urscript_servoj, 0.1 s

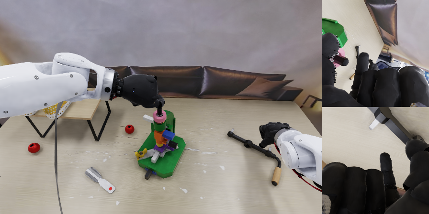R joints -46 -24 14 -80 -21 24 1, 517 -442 69, 13 17 -98, -80 59 0, 29, tips -44 -128 196, -23 -159 196, -42 -128 96, -29 -131 86, -8 -124 83. L joints -1 -42 10 -97 84 -20 28, 510 23 321, 51 -13 -85, 4 -98 17, 38, tips -22 128 202, -14 172 189, -28 134 93, -16 135 89, 2 128 78. Camera 83 -17 686, 72 1 -69, 1 -100 -1
servoj([-0.8089, -0.4224, 0.2493, -1.3994, -0.3672, 0.4139, 0.0107]) # right
rq_move(177) # right
set_thumb([-0.044, -0.128, 0.196]) # right
set_index([-0.023, -0.159, 0.196]) # right
set_middle([-0.042, -0.128, 0.096]) # right
set_ring([-0.029, -0.131, 0.086]) # right
set_little([-0.008, -0.124, 0.083]) # right
servoj([-0.0241, -0.7373, 0.1712, -1.6910, 1.4621, -0.3440, 0.4936]) # left
rq_move(155) # left
set_thumb([-0.022, 0.128, 0.202]) # left
set_index([-0.014, 0.172, 0.189]) # left
set_middle([-0.028, 0.134, 0.093]) # left
set_ring([-0.016, 0.135, 0.089]) # left
set_little([0.002, 0.128, 0.078]) # left

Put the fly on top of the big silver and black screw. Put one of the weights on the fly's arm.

rq_move(171) # right
servoj([0.0131, -0.6997, 0.1456, -1.7157, 1.3394, -0.3186, 0.3842]) # left
rq_move(138) # left
set_thumb([-0.023, 0.127, 0.203]) # left
